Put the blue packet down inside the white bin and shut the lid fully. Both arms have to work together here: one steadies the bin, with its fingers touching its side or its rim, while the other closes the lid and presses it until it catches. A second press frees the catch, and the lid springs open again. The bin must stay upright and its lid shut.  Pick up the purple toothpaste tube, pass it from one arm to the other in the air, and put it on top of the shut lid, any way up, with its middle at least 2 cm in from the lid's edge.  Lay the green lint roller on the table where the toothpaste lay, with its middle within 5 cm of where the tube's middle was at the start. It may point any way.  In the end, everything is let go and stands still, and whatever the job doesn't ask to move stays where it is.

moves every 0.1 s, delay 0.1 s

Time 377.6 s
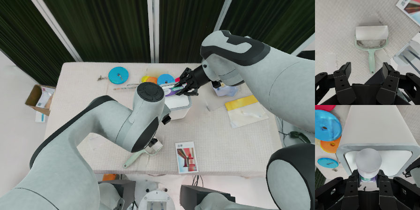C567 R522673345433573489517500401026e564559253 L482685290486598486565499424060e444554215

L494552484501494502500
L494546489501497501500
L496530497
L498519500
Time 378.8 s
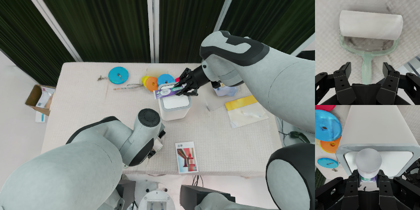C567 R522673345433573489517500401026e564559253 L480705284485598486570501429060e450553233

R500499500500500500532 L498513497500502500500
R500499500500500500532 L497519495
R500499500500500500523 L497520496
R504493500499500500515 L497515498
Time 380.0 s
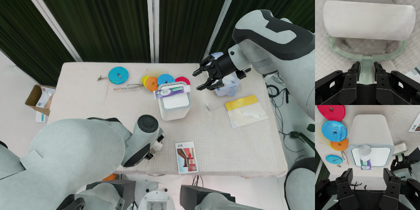C567 R543653346432573489516500401058e568556246 L479715282485598486569500427024e452555246

R514492499 L500500500500500500476
R506498499 L500500500500500500476
R503499499
R501500499
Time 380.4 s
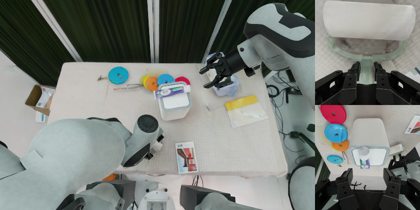C567 R546651346432573489516500401058e569556246 L479715282485598486569500427024e452554244

hold
L500490500
L500480500
L495461503
L490451505
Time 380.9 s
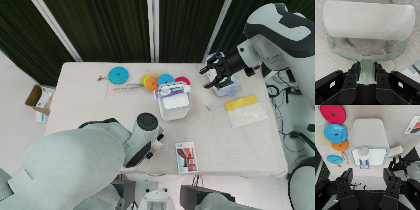C567 R546651346433573489517500401058e569556246 L478707283484598486569501427024e450553235

L473460519
L459476529
L447493538
L446495541
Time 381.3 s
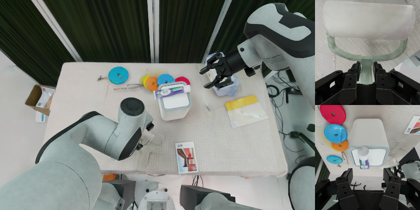C567 R547651346433573488517500401058e569556246 L462695294485598486569500428024e446553222

L447499542
L446503542
L452510537
L458514533
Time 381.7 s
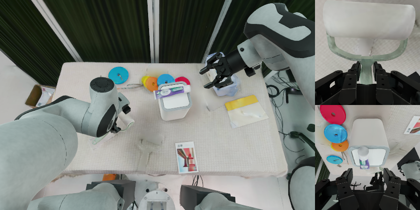C567 R547651346433573488517500401058e569556246 L439697311485598486569500428024e444553236

L476526520
L488535511
L499534503
L499525503
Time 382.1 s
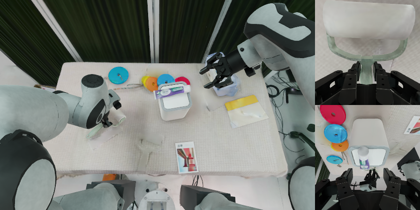C567 R547651346433573488517500401058e569556246 L433710315485598485569499427024e438556254

L498512503
L499509502
L500504501
hold
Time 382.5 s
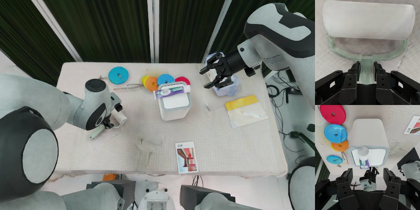C567 R547651346433573488517500401058e569556246 L433715316485598485569500427024e436558260

L500498501
L500498501
L500498501
hold
hold
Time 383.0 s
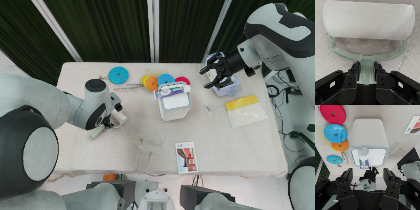C567 R547651346433573488517500401058e569556246 L432714316485598486569500427024e436558261

hold
L500499500500500500536
L500499500500500500536
L500499500500500500536
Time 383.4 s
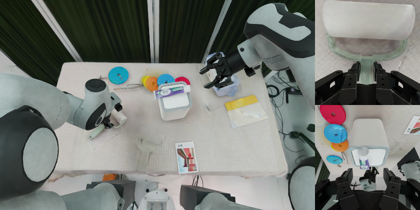C567 R547651346433573488517500401058e569556246 L432714316484598486569500427032e436558260

L501500499500500499527
L501490500500500499519
L500480500500500500510
L499456499
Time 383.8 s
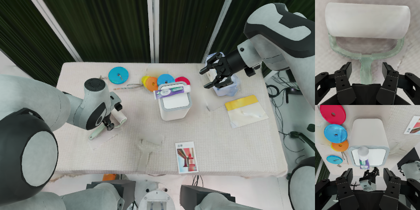C567 R547651346433573488517500401058e569556246 L433710317485598486569500427059e438556254

L500441498
L501439498
L501448498
L500471500
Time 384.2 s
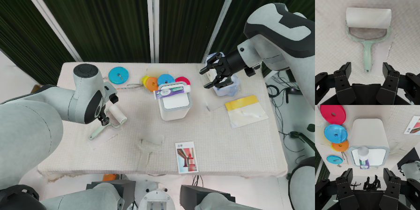C567 R547651346433573488517500401058e569556246 L433686316484598486569501427059e444552233

L500481501
L500494500
hold
hold
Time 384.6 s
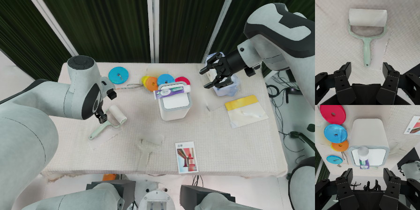C567 R547651346433573488517500401058e569556246 L433682316484598486569500427059e445552227

hold
hold
hold
hold
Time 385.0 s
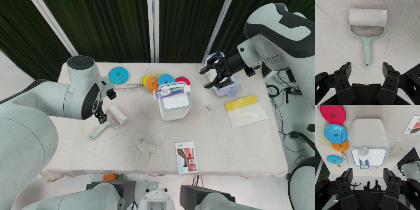C567 R547651346433573488517500401058e569556246 L433682316485598486569500427059e445552227

hold
hold
hold
hold
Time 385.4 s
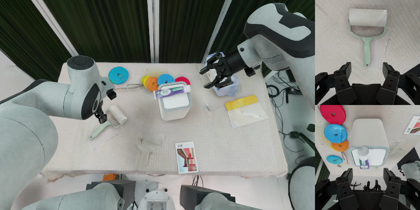C567 R547651346433573488517500401058e569556246 L433682316485598486569500427059e444552228

hold
hold
hold
hold
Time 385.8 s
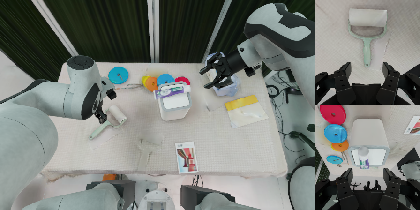C567 R547651346433573488517500401058e569556246 L433682316485598486569500427059e444552228

done
